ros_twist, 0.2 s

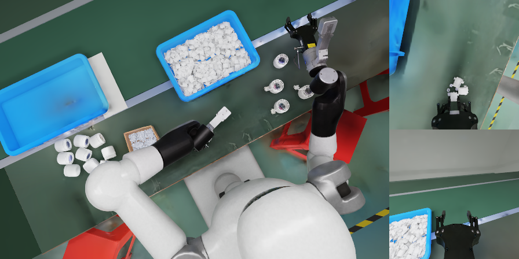R 512 -461 253, 93 -27 -26, -28 -96 0, 69. L 292 46 12, 1 0 -100, -94 -34 -1, 19. Camera 288 68 1132, 4 -2 -100, -45 -90 0

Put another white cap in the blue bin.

right_twist: {linear: {x: 0.000, y: 0.000, z: 0.000}, angular: {x: 0.00, y: 0.00, z: 0.00}}
right_gripper: {position: 0.069}
left_twist: {linear: {x: 0.000, y: -0.001, z: 0.001}, angular: {x: -0.01, y: -0.01, z: 0.01}}
left_gripper: {position: 0.012}
